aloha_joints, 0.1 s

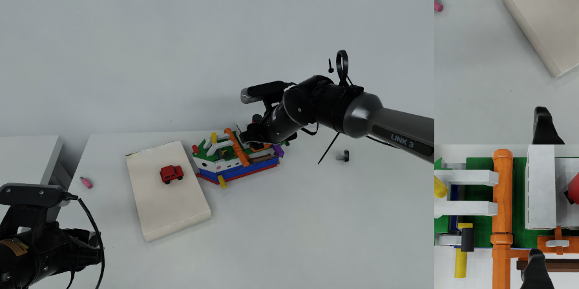R joints 30 118 -95 -6 42 13, 465 -61 144, 46 17 -87, 33 -94 -1, 49. L joints -4 51 -30 -6 36 6, 224 261 175, 60 -8 -79, -13 -99 0, 33. Camera 37 36 585, 68 1 -73, -1 -100 -3
[-0.073, 0.898, -0.524, -0.097, 0.620, 0.105, 0.34, 0.517, 2.051, -1.653, -0.113, 0.738, 0.225, 0.49]

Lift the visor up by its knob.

[-0.073, 0.898, -0.524, -0.097, 0.620, 0.105, 0.34, 0.564, 1.987, -1.588, -0.003, 0.644, 0.247, 0.48]
